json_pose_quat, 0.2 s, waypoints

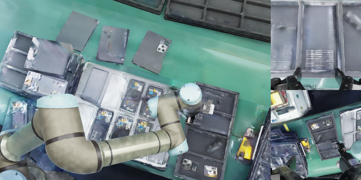R 374 -327 422, 47 0 -88, -2 100 -1, 88. L 654 -135 44, 7 -20 -98, -94 -33 0, 70. Camera 295 -78 1383, 22 15 -96, 58 -82 0
{"right": {"position": [0.374, -0.327, 0.422], "rotation": [0.240, -0.010, 0.971, -0.002], "gripper": 0.088}, "left": {"position": [0.654, -0.135, 0.044], "rotation": [0.060, 0.812, -0.574, 0.086], "gripper": 0.070}}

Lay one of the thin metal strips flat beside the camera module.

{"left": {"position": [0.651, -0.139, 0.037], "rotation": [0.059, 0.814, -0.572, 0.087]}}
